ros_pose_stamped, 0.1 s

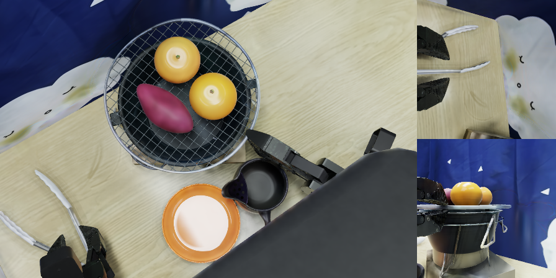R 236 -115 174, 90 43 -2, -2 -1 -100, 7. L 265 238 80, 69 0 -73, -10 -99 -9, 32. Camera 159 16 1007, 13 -8 -99, -53 -85 0
right_pose: {position: {x: 0.2362, y: -0.1153, z: 0.1742}, orientation: {x: -0.606, y: 0.380, z: -0.372, w: 0.592}}
right_gripper: {position: 0.0068}
left_pose: {position: {x: 0.2648, y: 0.2384, z: 0.0801}, orientation: {x: -0.928, y: 0.062, z: -0.368, w: 0.025}}
left_gripper: {position: 0.0322}

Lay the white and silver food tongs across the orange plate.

right_gripper: {position: 0.0000}
left_pose: {position: {x: 0.2640, y: 0.2384, z: 0.0773}, orientation: {x: -0.928, y: 0.061, z: -0.366, w: 0.025}}
left_gripper: {position: 0.0317}
